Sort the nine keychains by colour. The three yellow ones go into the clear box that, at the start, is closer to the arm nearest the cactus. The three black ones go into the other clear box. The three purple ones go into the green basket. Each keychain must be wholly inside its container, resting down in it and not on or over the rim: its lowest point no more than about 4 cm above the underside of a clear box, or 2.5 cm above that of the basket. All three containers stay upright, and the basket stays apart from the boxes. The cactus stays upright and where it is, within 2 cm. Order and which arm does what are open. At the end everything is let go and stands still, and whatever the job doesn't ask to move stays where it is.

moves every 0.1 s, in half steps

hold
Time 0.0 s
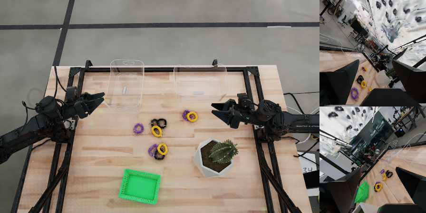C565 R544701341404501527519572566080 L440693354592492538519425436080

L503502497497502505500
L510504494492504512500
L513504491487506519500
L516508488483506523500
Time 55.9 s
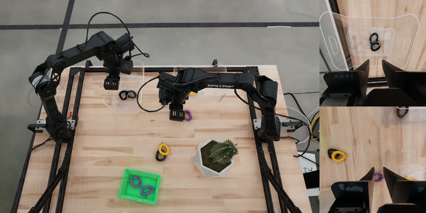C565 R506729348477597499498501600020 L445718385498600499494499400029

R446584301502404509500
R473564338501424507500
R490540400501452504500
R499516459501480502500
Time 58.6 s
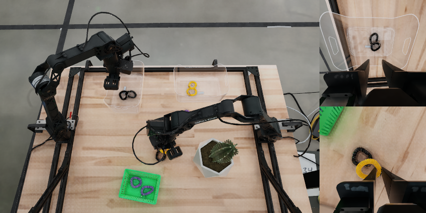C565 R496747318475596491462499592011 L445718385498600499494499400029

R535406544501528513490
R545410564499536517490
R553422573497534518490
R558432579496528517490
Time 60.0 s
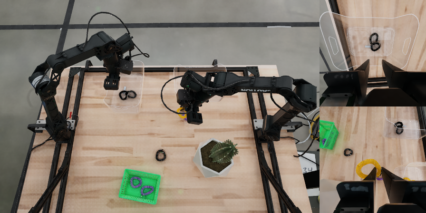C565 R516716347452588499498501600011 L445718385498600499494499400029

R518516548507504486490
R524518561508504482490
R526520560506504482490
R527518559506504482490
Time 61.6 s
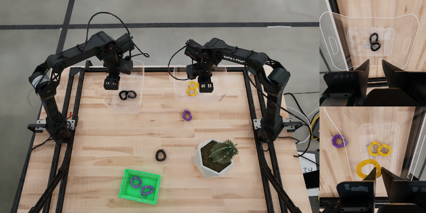C565 R546732388501600500502500600011 L445718385498600499494499400029

R528552523499500493490
R513554512
R505552506
R501542502
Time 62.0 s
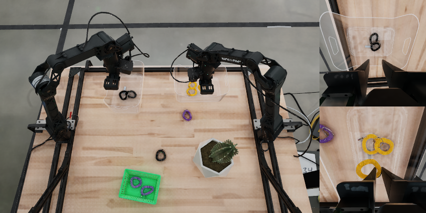C565 R548741390503600500502500600011 L445718385498600499494499400029

R501536502
R498526501
R498520501
R500510500500500500514
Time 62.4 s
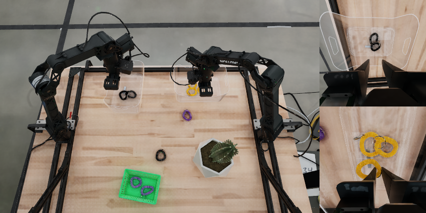C565 R548748390503600500502500600012 L445718385498600499494499400029

R502500499500500500514
R502472499500500500512
R501446502
R500412500500500500520
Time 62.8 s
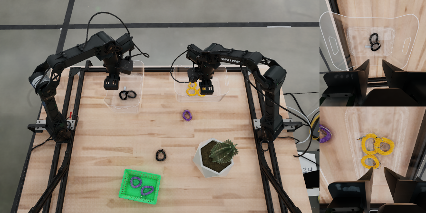C565 R548741390503600500502500600028 L445718385498600499494499400029

R502390499500500500520
R511382488501500502512
R524384476
R517432483
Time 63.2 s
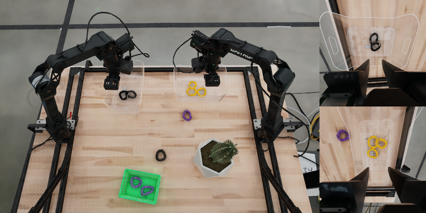C565 R551719388503600500502500600044 L445718385498600499494499400029

R505476493
hold
hold
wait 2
L510500494
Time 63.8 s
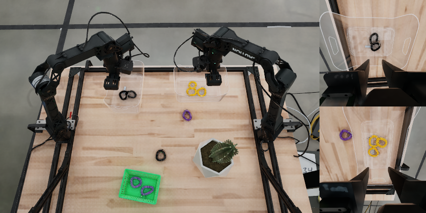C565 R551717388503600500502500600044 L445718385498600499494499400029

L536502477500506500500
L571504454499510498500
L602508425499514498500
L621512395500516500500
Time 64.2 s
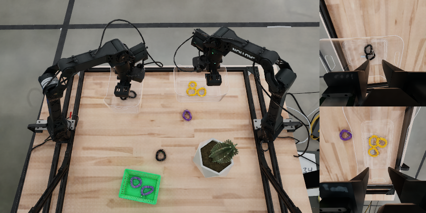C565 R551717388503600500502500600044 L460719374498600499487499401029

L629516364500520500500
L621520337500522500500
L605524319500522500500
L584526310500520500500
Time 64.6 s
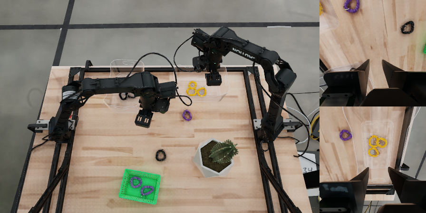C565 R551717388503600500502500600044 L483724341498600501472500404029

L560526316500518500500
L537524338498516501500
L517520374498512501500
L507512423500506500500
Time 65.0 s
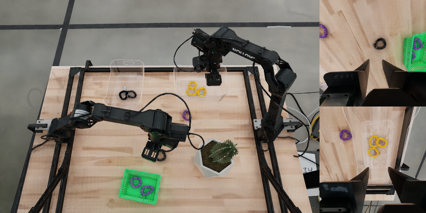C565 R551717388503600500502500600044 L489728312497600501463500407029

L502504469
L502500496
hold
hold
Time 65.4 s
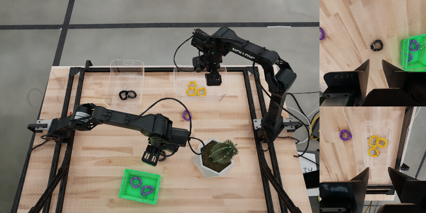C565 R551717388503600500502500600044 L489728310497600501463500407029

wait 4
L502524487500496500494
L506546476500488500494
L506556471498484501500
L508556472500484500500
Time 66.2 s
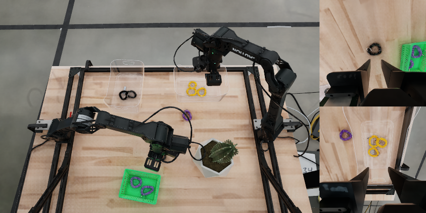C565 R551717388503600500502500600044 L490737305497600501470500405024

L508556472500486500500
L508556472500486500500
L507548481500488500500
L504544486500492500500
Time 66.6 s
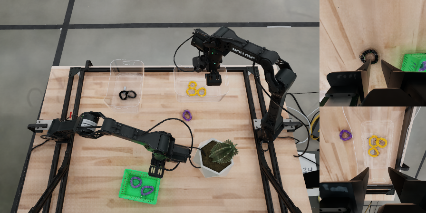C565 R551717388503600500502500600044 L492747301497600501478501402024

L500536494
L502532499
L500522500
L500518500
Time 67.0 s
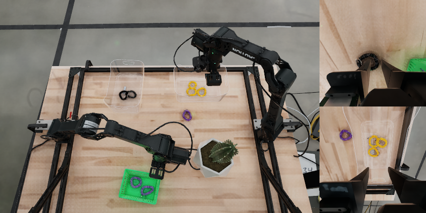C565 R551717388503600500502500600044 L492753300497600501479501402024

L500510500500500500476
L500504500500500500476
L497504500498500501488
L496504498498500501493
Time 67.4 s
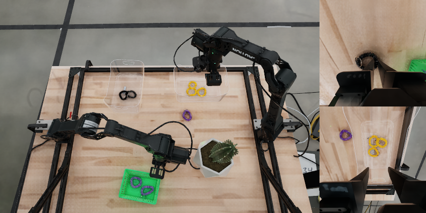C565 R551717388503600500502500600044 L492753301498600501479501402008

L497504500500500503493
L497504500501500502493
L496476498
L494448500
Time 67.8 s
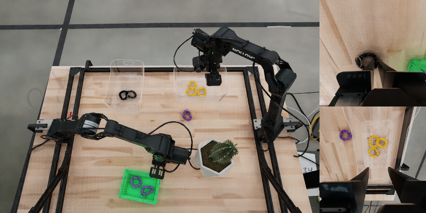C565 R551717388503600500502500600044 L492751300497600502479501402008

L490418522498486494493
L483402547495470488493
L472410572494462484493
L466420583494462484493
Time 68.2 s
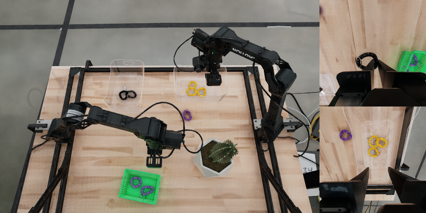C565 R551717388503600500502500600044 L488733310505600499498499400008

L463430588493464485493
L463432588490464485493
L461432589490470482493
L461432589491476481493
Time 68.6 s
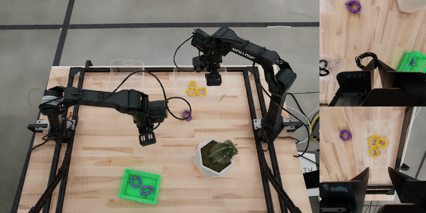C565 R551717388503600500502500600044 L481719328516599495521492403008

L461432589493486482493
L461432589496496483493
L478458554499500490493
L492486518
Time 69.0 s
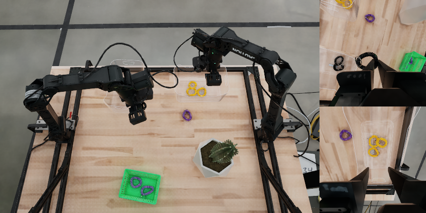C565 R551717388503600500502500600044 L475709342526596493523487404008

L500500494
hold
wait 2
L497510527503500503493
L492520555505500506493
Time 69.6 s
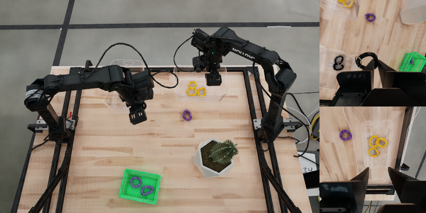C565 R551717388503600500502500600044 L475710344525597494524487404008

L488526569506500510493
L487524564506500510493
L484524564506498510493
L484526564505500509493
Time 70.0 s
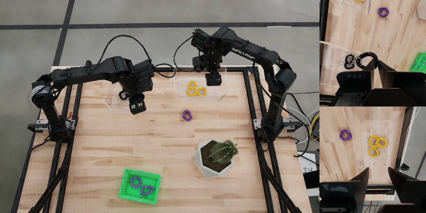C565 R551717388503600500502500600044 L472715357518598497525493404008

L478526564505500509493
L477526562504500510493
L476524561504500510493
L473526560502500511493
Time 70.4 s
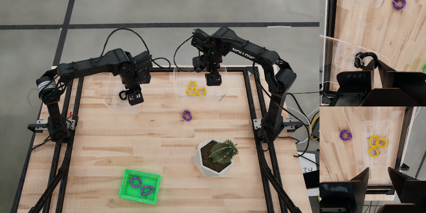C565 R551717388503600500502500600044 L467721370511599499526496403008

L469526559502500511493
L468526557502500511493
L466528556501500510493
L465526554501500510493
